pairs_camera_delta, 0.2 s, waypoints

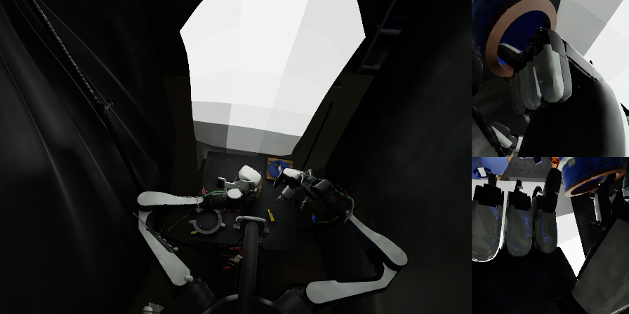R 185 157 1133, -88 39 28, 2 61 -79, 72, tips 35 120 70, 39 23 78, 22 74 4, 36 74 -10, 49 73 -28. L 50 149 1154, 15 58 80, 29 -80 52, 18, tips 23 -93 83, 24 -47 84, 23 -73 23, 40 -70 13, 57 -68 2. Camera 1168, 3 -56 -83

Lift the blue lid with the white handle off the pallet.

R: grip=-3 thumb thumb_x=+0 thumb_y=+1 thumb_z=+0 index index_x=+0 index_y=+0 index_z=+0 | L: position x=+0 y=+0 z=+0 rotation rx=+0.0 ry=+0.0 rz=-0.1 grip=+8 thumb thumb_x=+0 thumb_y=-1 thumb_z=+0
